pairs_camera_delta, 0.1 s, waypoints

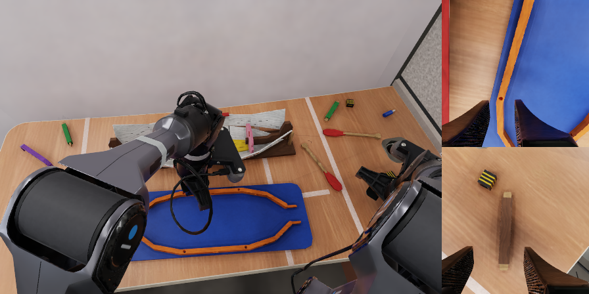R 351 114 640, 24 32 92, 75 54 -38, 50. L -67 80 653, -16 55 82, 35 81 -47, 24. Camera 646, 0 -56 -83

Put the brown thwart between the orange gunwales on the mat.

R: position x=+3 y=+7 z=+5 rotation rx=+0.2 ry=+0.5 rz=+2.3 grip=+1 | L: position x=-60 y=-3 z=-22 rotation rx=+6.8 ry=-9.8 rz=-24.4
